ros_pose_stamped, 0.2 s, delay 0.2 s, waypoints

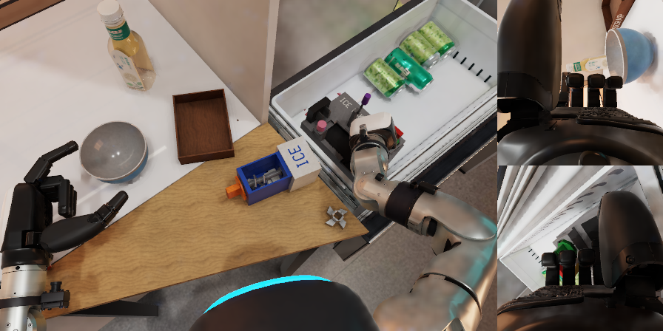R 328 -326 -80, 1 2 -100, 94 -33 0, 36, tips -65 73 187, -70 128 192, -56 85 122, -74 95 117, -93 101 109. L 322 198 163, 53 -83 17, -83 -55 -13, 97, tips -25 -37 201, -26 -152 207, -29 -83 134, -49 -88 131, -70 -93 128. Camera 72 19 630, 40 -10 -91, -25 -97 0
right_pose: {position: {x: 0.3278, y: -0.3259, z: -0.0796}, orientation: {x: -0.816, y: -0.579, z: -0.009, w: 0.005}}
right_gripper: {position: 0.0361}
right_thumb: {thumb_x: -0.0650, thumb_y: 0.0735, thumb_z: 0.1867}
right_index: {index_x: -0.0697, index_y: 0.1278, index_z: 0.1919}
right_middle: {middle_x: -0.0559, middle_y: 0.0852, middle_z: 0.1219}
right_ring: {ring_x: -0.0743, ring_y: 0.0949, ring_z: 0.1167}
right_little: {little_x: -0.0925, little_y: 0.1013, little_z: 0.1086}
left_pose: {position: {x: 0.3221, y: 0.1980, z: 0.1627}, orientation: {x: 0.543, y: -0.350, z: 0.692, w: 0.323}}
left_gripper: {position: 0.0970}
left_thumb: {thumb_x: -0.0248, thumb_y: -0.0371, thumb_z: 0.2009}
left_index: {index_x: -0.0259, index_y: -0.1523, index_z: 0.2074}
left_middle: {middle_x: -0.0291, middle_y: -0.0831, middle_z: 0.1343}
left_ring: {ring_x: -0.0491, ring_y: -0.0875, ring_z: 0.1306}
left_little: {little_x: -0.0699, little_y: -0.0928, little_z: 0.1281}

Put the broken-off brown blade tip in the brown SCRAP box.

right_pose: {position: {x: 0.3269, y: -0.3265, z: -0.0869}, orientation: {x: -0.811, y: -0.584, z: -0.005, w: 0.007}}
right_gripper: {position: 0.0186}
right_thumb: {thumb_x: -0.0635, thumb_y: 0.0813, thumb_z: 0.1839}
right_index: {index_x: -0.0686, index_y: 0.1207, index_z: 0.1886}
left_pose: {position: {x: 0.3221, y: 0.1980, z: 0.1629}, orientation: {x: 0.543, y: -0.350, z: 0.692, w: 0.323}}
